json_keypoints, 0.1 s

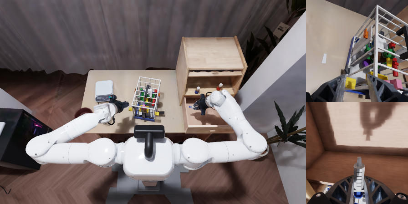R 396 -311 161, 24 39 -89, -97 5 -24, 13. L 373 167 234, 61 -36 -71, -1 -90 44, 28. Camera -173 -10 1274, 48 -1 -88, 1 -100 1
{"right": {"points": [366.6, -358.0, 267.6, 411.4, -312.4, 164.7, 379.6, -310.6, 156.9]}, "left": {"points": [299.5, 209.4, 318.8, 372.7, 145.4, 244.6, 373.2, 188.0, 223.5]}}

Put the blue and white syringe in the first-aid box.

{"right": {"points": [369.7, -314.1, 294.9, 413.7, -258.6, 197.5, 394.9, -259.2, 190.7]}, "left": {"points": [312.7, 190.7, 340.7, 381.8, 106.5, 285.2, 393.5, 144.9, 261.2]}}
